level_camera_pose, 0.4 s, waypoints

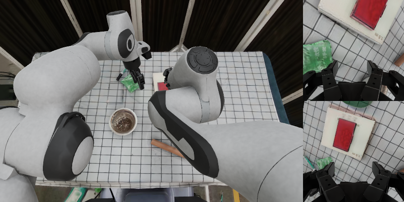R 84 622 298, -9 97 23, 39 25 -89, 74. L -55 736 392, 19 91 -36, 49 -40 -77, 57. Camera 838, 1 93 38, 100 -1 0
R521656325491597523539525411074 L486684348519591464549460423057

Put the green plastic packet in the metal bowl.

R511663340484595528547532418069 L477683345534584458553446435045
